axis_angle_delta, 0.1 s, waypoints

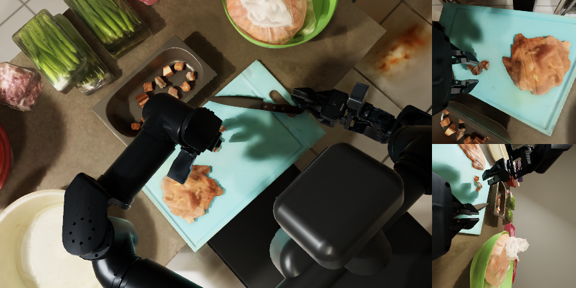R 253 -234 132, 90 32 -28, 32 -95 -6, 8. L 343 12 68, 2 -13 -99, 96 29 -2, 39. Camera 206 108 1012, 11 -11 -99, -68 -73 0

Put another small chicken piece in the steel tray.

right position: 0.1 0.0 0.1; rotation: -0.16 -0.65 0.74 0.1; gripper: 0.9
left position: -1.4 -0.8 -0.2; rotation: -0.02 -0.16 -0.99 4.5; gripper: 3.9
